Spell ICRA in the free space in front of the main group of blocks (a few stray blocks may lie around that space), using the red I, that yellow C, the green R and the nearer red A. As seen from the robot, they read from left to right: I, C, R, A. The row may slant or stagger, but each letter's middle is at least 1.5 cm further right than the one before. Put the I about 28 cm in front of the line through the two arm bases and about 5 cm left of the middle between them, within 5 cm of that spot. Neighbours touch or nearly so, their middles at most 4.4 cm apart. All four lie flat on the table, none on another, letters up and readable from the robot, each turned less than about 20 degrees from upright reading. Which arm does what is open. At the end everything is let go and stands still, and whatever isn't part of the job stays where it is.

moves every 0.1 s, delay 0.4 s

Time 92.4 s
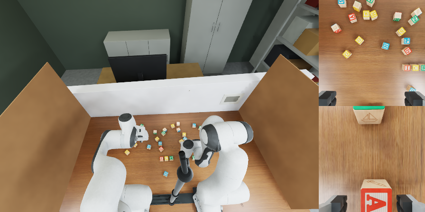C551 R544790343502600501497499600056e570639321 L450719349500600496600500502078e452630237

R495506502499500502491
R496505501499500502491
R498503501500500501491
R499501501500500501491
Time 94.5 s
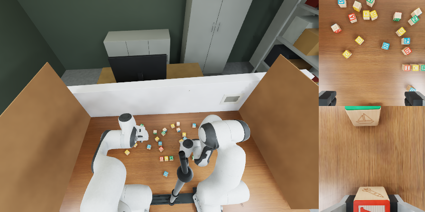C551 R542792343500600499497501600030e570641324 L450719349500600496600500502078e452630237

hold
hold
R499496500
R499491500
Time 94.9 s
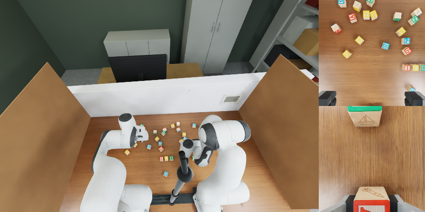C551 R542792343500600500497500600030e570641324 L450719349500600496600500502078e452630237

R495483499
R493476498
R482477494501498498500
R476481491501498497500
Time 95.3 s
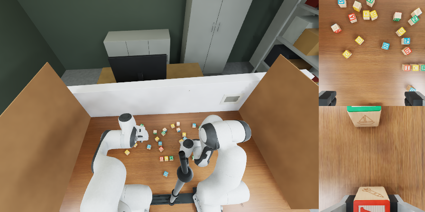C551 R542791343499600499498501600030e570640323 L450719349500600496600500502078e452630237

R479487491501498497500
R479497492501498497500
R482504494501499497500
R484508496500500497500
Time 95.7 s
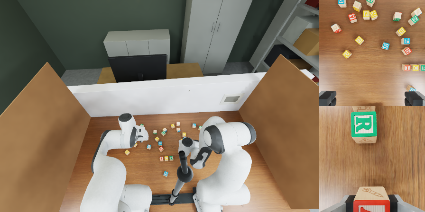C551 R536785343497600499498501600030e571636318 L450719349500600496600500502078e452630237

R486513499500500497500
R489517503
R492519505
R494520505
